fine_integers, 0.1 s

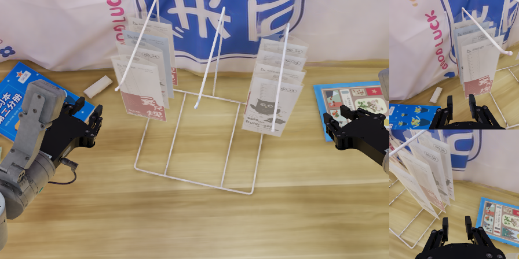R 463 -188 212, 72 39 -58, 47 -88 -2, 27. L 455 235 221, 85 -30 -43, -37 -92 -8, 27. Camera 139 42 884, 40 2 -92, 4 -100 0
46302,-18806,21155,-25240,-6108,-13008,2721,45481,23510,22108,24858,-5510,16027,2657

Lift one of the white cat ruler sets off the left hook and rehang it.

46887,-18361,22447,-24406,-8131,-12446,2623,45769,23806,26094,24625,-7801,15146,2583
